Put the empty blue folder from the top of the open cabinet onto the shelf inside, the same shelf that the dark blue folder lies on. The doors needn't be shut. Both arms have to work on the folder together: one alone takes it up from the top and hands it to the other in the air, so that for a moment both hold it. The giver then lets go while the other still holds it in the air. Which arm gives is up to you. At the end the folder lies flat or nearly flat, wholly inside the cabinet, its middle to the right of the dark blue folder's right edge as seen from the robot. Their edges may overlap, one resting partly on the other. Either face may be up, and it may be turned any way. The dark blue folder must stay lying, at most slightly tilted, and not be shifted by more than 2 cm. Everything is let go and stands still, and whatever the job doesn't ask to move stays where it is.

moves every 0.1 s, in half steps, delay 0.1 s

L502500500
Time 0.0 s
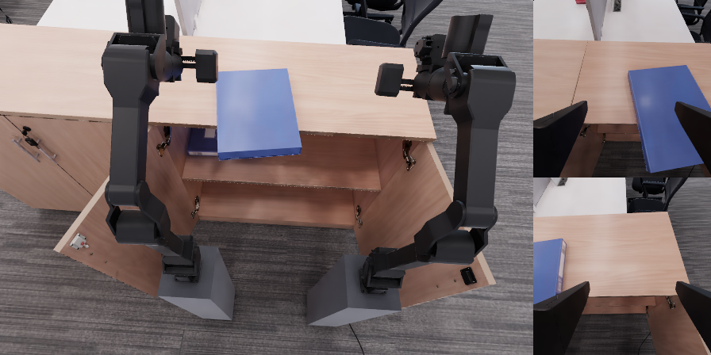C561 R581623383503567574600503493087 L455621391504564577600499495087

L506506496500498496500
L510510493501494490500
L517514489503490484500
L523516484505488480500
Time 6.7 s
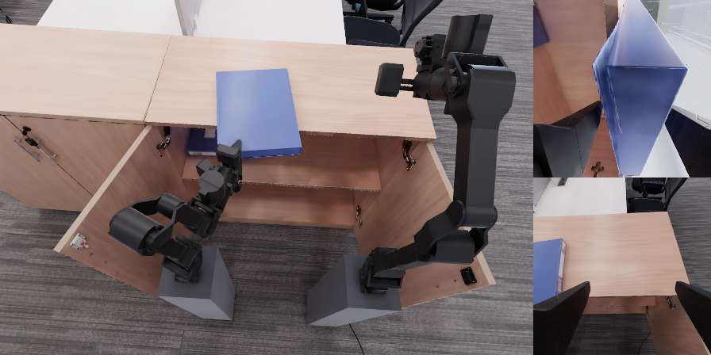C561 R581623383503567574600503493086 L485683379529506595503400505062

L503500508
L503500508
L505498508502500500500
L505498508
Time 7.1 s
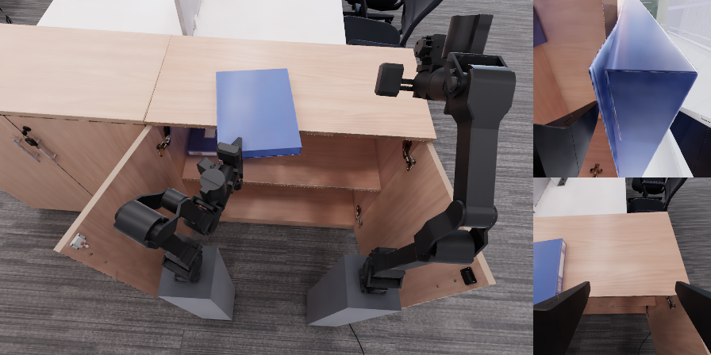C561 R581623383503567574600503493086 L485683380529505596502400504063

L500500504502500500460
L502500502500500500460
L500500502500500500460
L500502500500500500467
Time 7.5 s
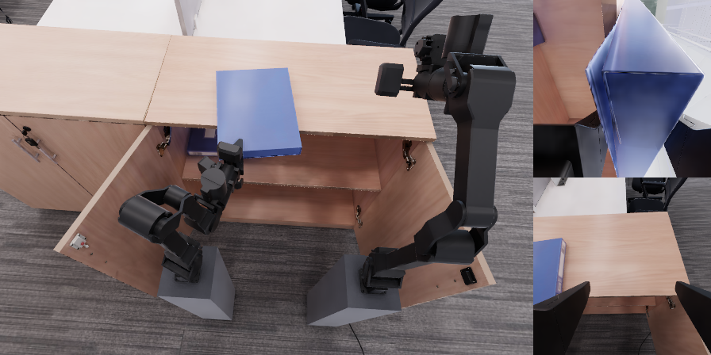C561 R581623383503567574600503493086 L485683381529504596502400504033

L500502500500500500468
L500500502500500500468
L502498500500500500469
hold
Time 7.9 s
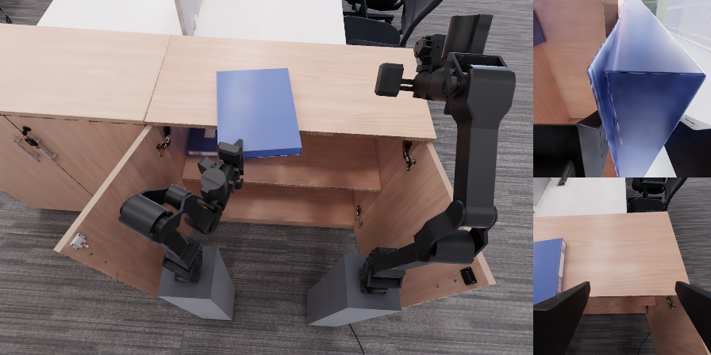C561 R581623383503567574600503493086 L485683381529504596502400504033

hold
hold
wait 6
R492500495503504508500 L500488500
R483502489503510516500 L502474500
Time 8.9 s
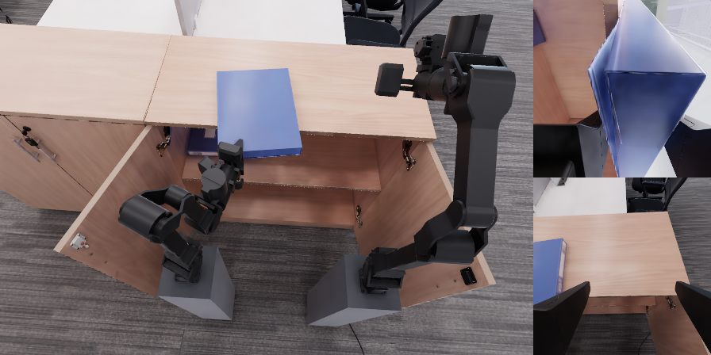C561 R581623383503567574600504493086 L486682381529504596502400504032

R477504488501510520500 L504470498498502500490
R477502486501510520500 L506472498496502498490
R477502488503512520500 L508472497494502498490
R477504488502512522500 L510472495494502498490
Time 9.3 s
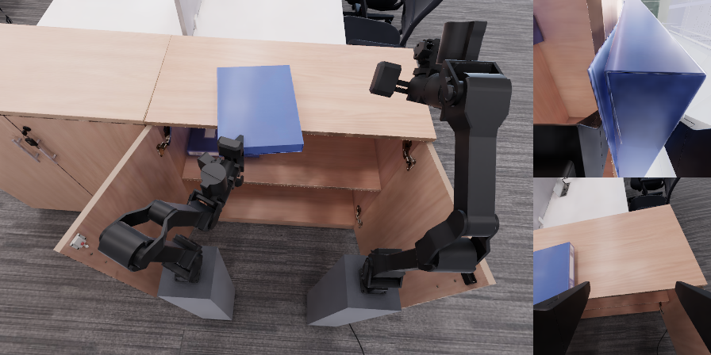C561 R577623380500566575598516485086 L486677381530506595503400506032

R477502488502510522500 L510470495494502498490
R479504487501510520500 L510472495494502500490
R477504486501510520500 L512474495494502498490
R477504488502510522500 L512472495494502498490
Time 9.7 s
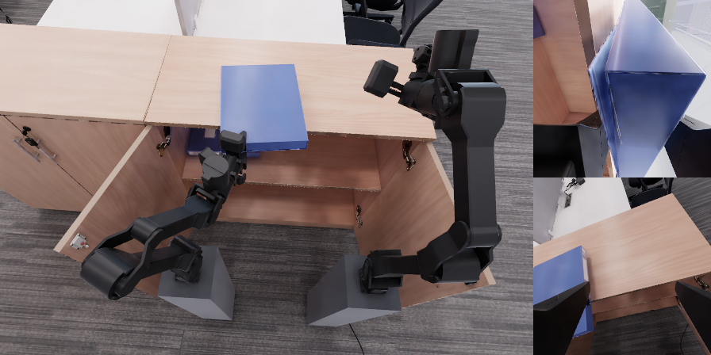C561 R572624378497565576593530478086 L489672380531511594503401510032

R487500493501506512500 L506482498
R487502493501506512500 L508482495496502498490
R483502489501508516500 L510480495494502498490
R479504487502512522500 L514474495492502499490
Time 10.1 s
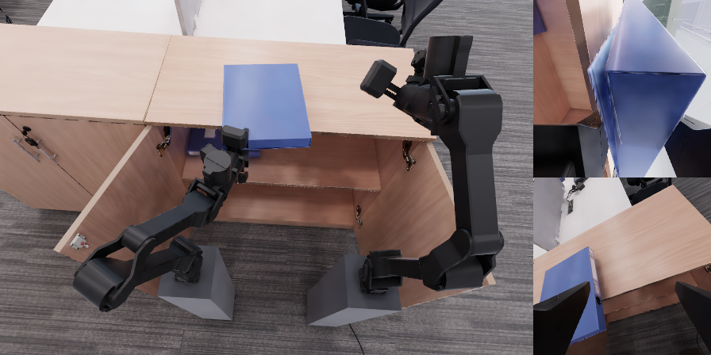C561 R569624375495564577588539473086 L491668379533514594502401514032

R477504488502512522500 L514474495492502499490
R477502486501510520500 L514474493490502499490
R477504488499508520500 L514472493490504499490
R479502486500510522500 L516472493492504499490
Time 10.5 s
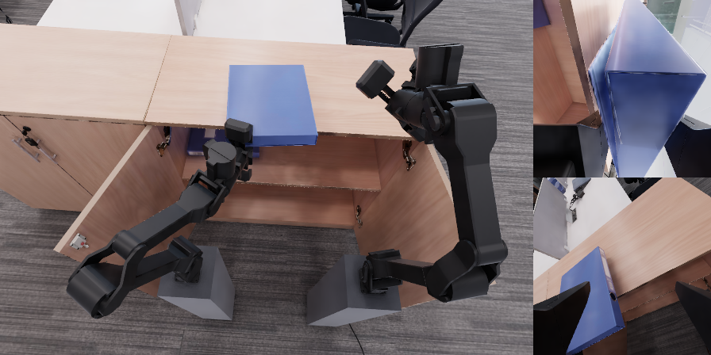C561 R565625373492562578579552466086 L494663378534520592502402520032

R479502486500510522500 L516474493492502501490
R477504488500510522500 L516474493490502499490
R477502488500510522500 L516472493490502499490
R487500493501506512500 L510484495
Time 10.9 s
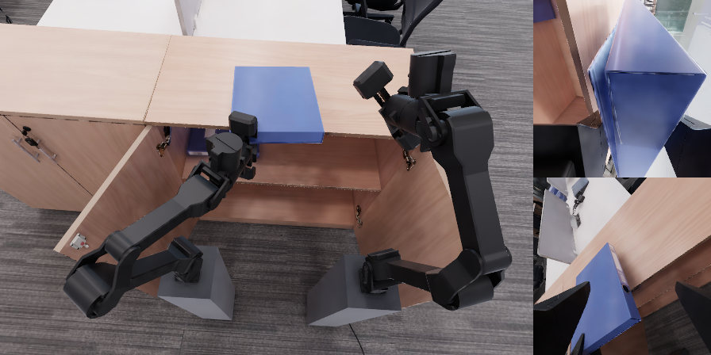C561 R560625370489561578568562461086 L497658377536526590502404527032

R485502493499506512500 L512484495496502500490
R483504489499508516500 L512482497492502501490
R479500486500510522500 L514476495490502499490
R479504487498510522500 L516476493490504499490
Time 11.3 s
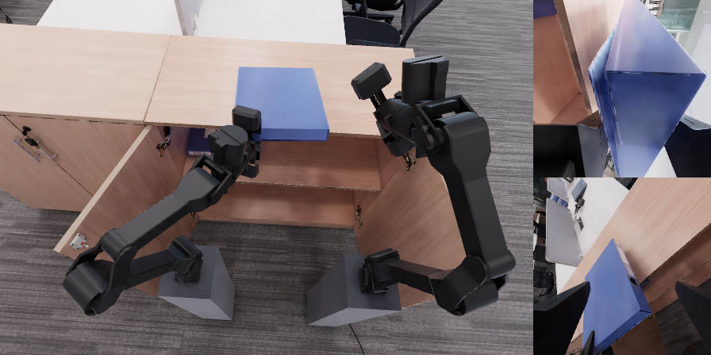C561 R557625368487560579558569457086 L499654376537530588503405531032

R477504486498508522500 L516476493490502499490
R479504487498508522500 L516476493490502499490
R477502488498508522500 L518476493490502501490
R477500488498510522500 L516476493488502501490
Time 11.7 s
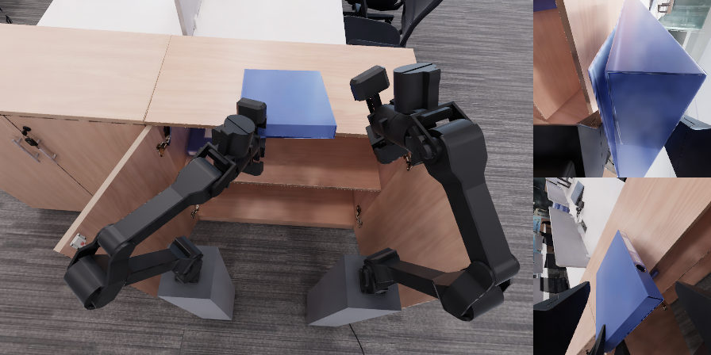C561 R552626365483559579545576452086 L502650374539536585503407538032

R477502486498510522500 L514474493490502499490
R479502487497508520500 L514476495490502499490
R487502493499504512500 L510486497494502500490
R488502495499504512500 L508488497494500500490
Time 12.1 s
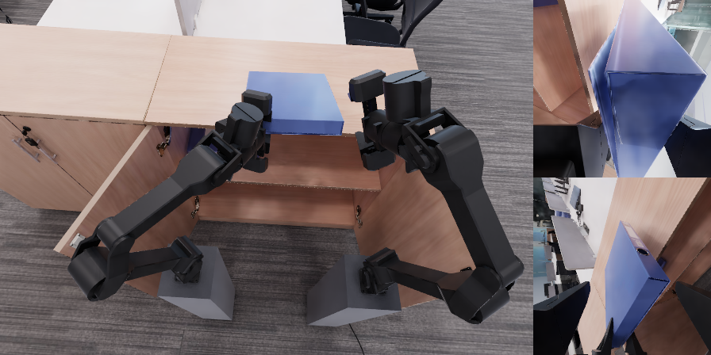C561 R548626362480558579531580449086 L505645373540541582503410544032

R485504491499506514500 L512488495492502501490
R485502491499506514500 L510482495494502500490
R487502493497506512500 L508484495494500500490
R487502493497504512500 L508486495494500500490
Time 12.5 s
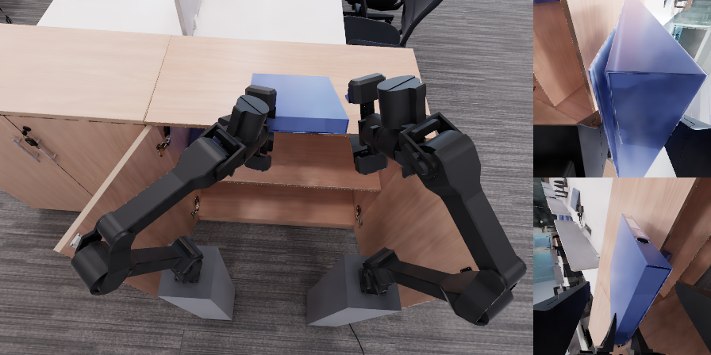C561 R546627361479557579522582447086 L507642372540545580504412548032

R487500493499504512500 L508490497494502500490
R489502493499504510500 L508490497496502500490
R490500495499504510500 L506488498496500500490
R490500495499502508500 L506490498496500500490
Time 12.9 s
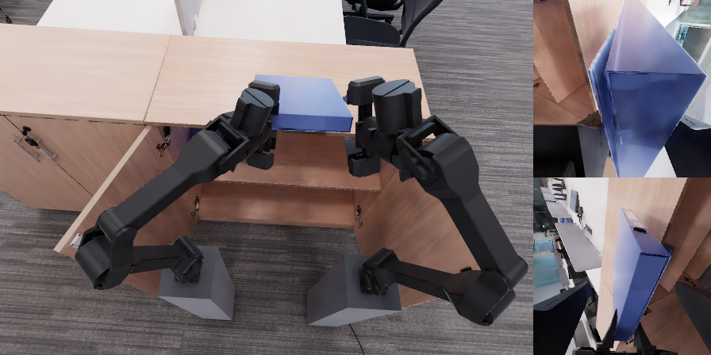C561 R544627359477556579514583445086 L509640372541548578505414551032

R492500495499502508500 L504492500496500500490
R492502497499502508500 L506492498496500500490
R494502496498502506500 L506492498
R494502496498502506500 L504494498496500500490
